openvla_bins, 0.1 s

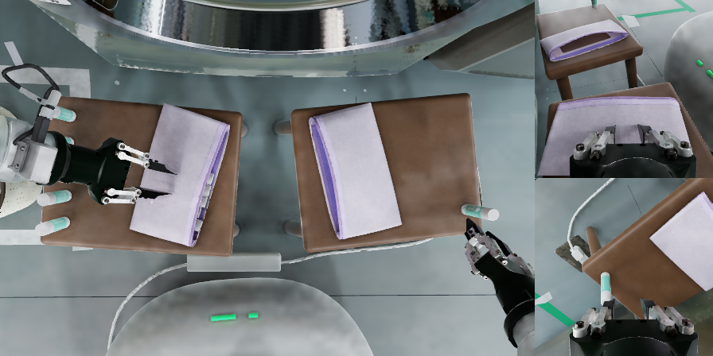R 310 76 611, 10 -46 88, -84 -51 -17, 36. L -157 8 661, 63 17 75, -28 96 1, 30. Camera 956, 6 3 -100

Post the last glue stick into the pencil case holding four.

130 129 129 128 130 127 95 128 128 128 128 128 128 79
